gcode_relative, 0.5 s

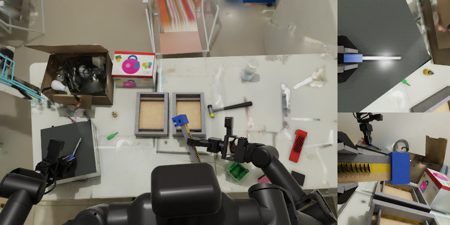R 300 -69 178, 28 91 -30, 29 -38 -88, 50. L 240 462 149, 42 -16 -89, -35 -94 0, 19. Camera 36 23 1308, 33 0 -94, -3 -100 -1

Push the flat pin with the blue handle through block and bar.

T1 G91 G1 X0.0 Y0.0 Z0.0 A0.0 B0.0 C0.0 S8.9
T2 G91 G1 X1.6 Y0.5 Z3.2 A0.1 B-0.1 C0.1 S0.0
